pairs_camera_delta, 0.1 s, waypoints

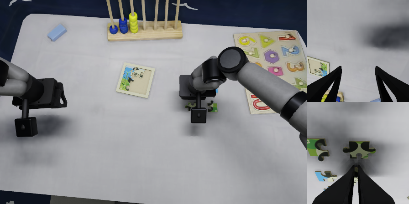R 130 -22 816, 4 28 96, -100 -1 5, 6. L -270 5 691, 18 34 92, -98 5 18, 60. Camera 777, -1 -33 -94

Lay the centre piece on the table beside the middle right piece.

R: position x=-2 y=-3 z=-1 rotation rx=+0.4 ry=-0.2 rz=+0.1 grip=-5 | L: position x=+0 y=+0 z=+0 rotation rx=+0.6 ry=+0.0 rz=-0.1
